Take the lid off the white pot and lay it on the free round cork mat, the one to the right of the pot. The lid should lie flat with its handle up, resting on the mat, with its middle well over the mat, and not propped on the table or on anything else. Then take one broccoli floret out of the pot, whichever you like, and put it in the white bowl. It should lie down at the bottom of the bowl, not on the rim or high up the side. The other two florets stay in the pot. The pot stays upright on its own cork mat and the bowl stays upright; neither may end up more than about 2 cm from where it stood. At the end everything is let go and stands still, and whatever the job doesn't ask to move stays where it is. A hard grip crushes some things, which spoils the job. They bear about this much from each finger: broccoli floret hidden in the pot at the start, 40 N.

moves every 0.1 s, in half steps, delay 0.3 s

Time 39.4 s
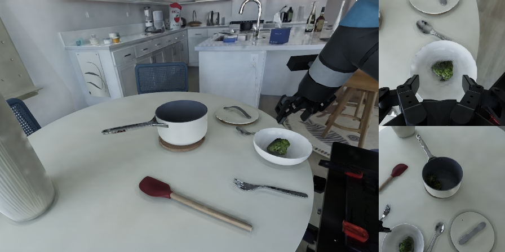C530 R575567369493590542599500515068

done
